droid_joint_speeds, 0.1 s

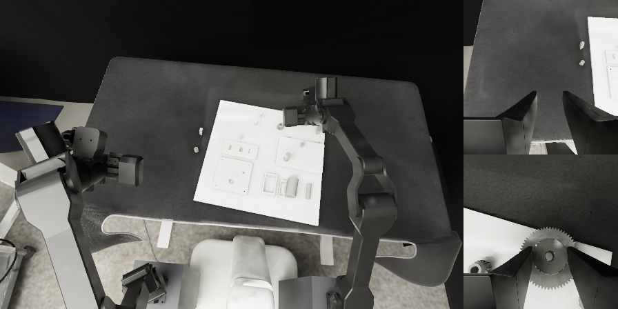R joints 9 130 105 -31 -1 -1, 566 -163 58, 56 10 -82, 18 -98 0, 30. L joints 31 67 78 -67 21 27, 266 337 262, 63 -4 -77, -5 -100 1, 24. Camera 19 55 854, 43 2 -90, 8 -100 2

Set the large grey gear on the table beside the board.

[-0.23, -0.28, -0.24, -0.06, -0.02, -0.03, 0.72, 0.00, 0.00, 0.00, 0.00, 0.00, 0.00, 0.71]
